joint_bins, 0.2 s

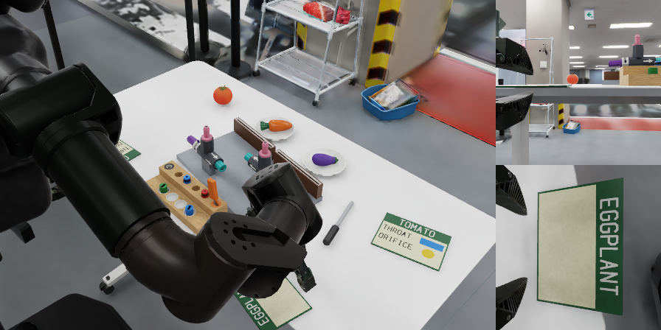R joints -9 -71 29 -107 66 -41 49, 358 -384 16, 25 -5 -97, 19 98 0, 85. L joints 37 36 -44 -92 -46 36 70, 178 257 8, 100 0 0, 0 1 -100, 26. Camera -183 -805 890, 53 56 -64, 73 -69 1

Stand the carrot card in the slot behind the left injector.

128 128 128 128 128 128 128 223 128 125 132 131 124 124 125 70
